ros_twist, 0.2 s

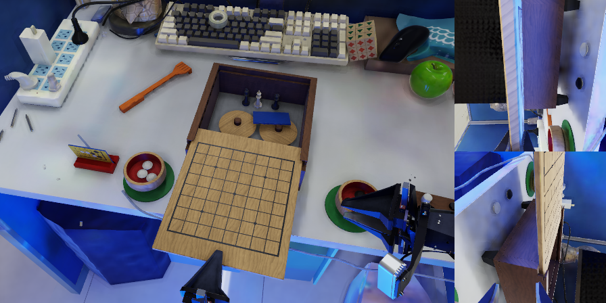R 351 -174 98, 27 91 -31, 9 30 95, 25. L 252 9 92, 99 -11 -3, -3 0 -100, 6. Camera 75 -28 605, 57 8 -82, 13 -99 0

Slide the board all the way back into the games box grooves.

right_twist: {linear: {x: 0.000, y: 0.000, z: 0.000}, angular: {x: 0.00, y: 0.00, z: 0.00}}
right_gripper: {position: 0.026}
left_twist: {linear: {x: 0.022, y: -0.006, z: 0.000}, angular: {x: 0.00, y: -0.02, z: 0.01}}
left_gripper: {position: 0.000}
